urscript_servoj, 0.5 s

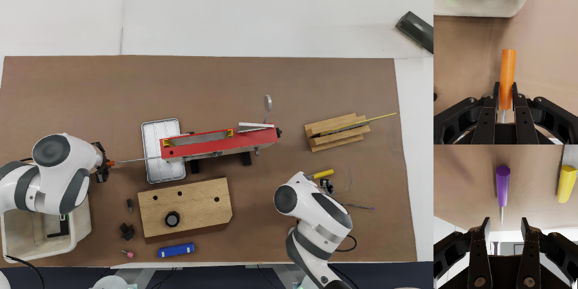R joints 35 -4 -13 -147 -42 110 -31, 361 -411 70, -9 -71 -69, 99 -13 0, 47. L joints -6 0 -3 -134 9 133 -114, 492 383 70, -3 11 -99, 98 22 -1, 19. Camera 451 16 885, 13 -3 -99, -1 -100 3
servoj([0.6110, -0.0629, -0.2319, -2.5609, -0.7377, 1.9230, -0.5455]) # right
rq_move(118) # right
servoj([-0.1017, 0.0036, -0.0567, -2.3473, 0.1581, 2.3238, -1.9940]) # left
rq_move(200) # left

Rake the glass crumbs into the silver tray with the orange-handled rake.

rq_move(117) # right
servoj([-0.1032, -0.0013, -0.0579, -2.3498, 0.1531, 2.3339, -1.9945]) # left
rq_move(255) # left
